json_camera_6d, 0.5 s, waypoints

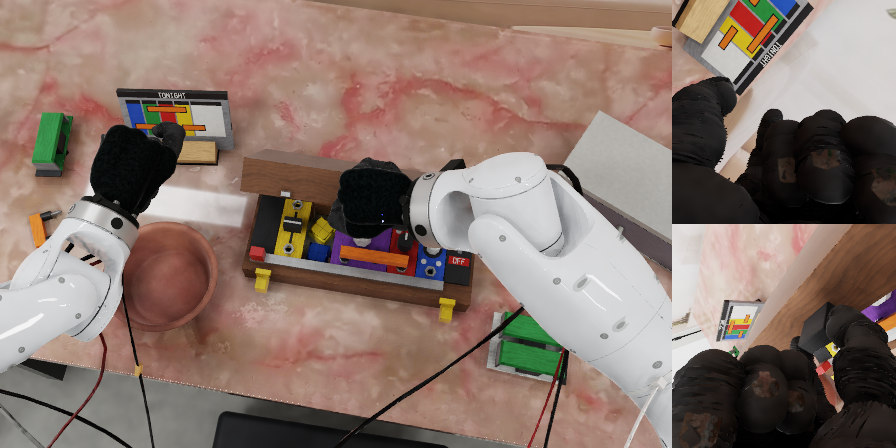R 36 -29 834, 3 9 100, 98 19 -5, 25, tips 13 -124 199, 8 -165 197, 8 -122 129, 21 -120 123, 31 -118 111. L -245 -99 875, 11 -17 98, 17 -97 -19, 35, tips -11 119 190, -11 169 193, -1 122 126, 9 123 120, 18 125 100. Camera 957, 0 -38 -93
{"right": {"position": [0.036, -0.029, 0.834], "rotation": [0.193, -0.978, 0.084, 0.981, 0.189, -0.051], "gripper": 0.025, "thumb": [0.013, -0.124, 0.199], "index": [0.008, -0.165, 0.197], "middle": [0.008, -0.122, 0.129], "ring": [0.021, -0.120, 0.123], "little": [0.031, -0.118, 0.111]}, "left": {"position": [-0.245, -0.099, 0.875], "rotation": [-0.980, -0.182, 0.074, 0.166, -0.968, -0.189], "gripper": 0.035, "thumb": [-0.011, 0.119, 0.190], "index": [-0.011, 0.169, 0.193], "middle": [-0.001, 0.122, 0.126], "ring": [0.009, 0.123, 0.120], "little": [0.018, 0.125, 0.100]}}

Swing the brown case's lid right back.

{"right": {"position": [0.049, -0.091, 0.841], "rotation": [0.200, -0.963, 0.178, 0.979, 0.191, -0.066], "gripper": 0.017, "thumb": [0.013, -0.124, 0.199], "index": [0.008, -0.166, 0.197], "middle": [0.008, -0.122, 0.129], "ring": [0.021, -0.120, 0.123], "little": [0.031, -0.118, 0.111]}, "left": {"position": [-0.244, -0.099, 0.875], "rotation": [-0.980, -0.183, 0.075, 0.167, -0.968, -0.189], "gripper": 0.038, "thumb": [-0.010, 0.119, 0.190], "index": [-0.010, 0.168, 0.192], "middle": [-0.001, 0.122, 0.126], "ring": [0.009, 0.123, 0.120], "little": [0.018, 0.125, 0.100]}}
